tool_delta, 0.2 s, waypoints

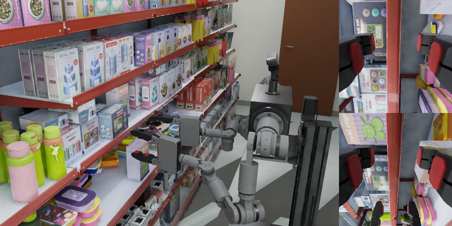R -103 788 1898, -98 0 21, 0 100 -1, 106. L -186 789 1692, -81 0 58, -3 100 -3, 106. Base. Camera 774, 0 34 94, 100 0 0

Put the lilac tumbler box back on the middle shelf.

R503510498500500500500 L505510500500500500500 B500500500
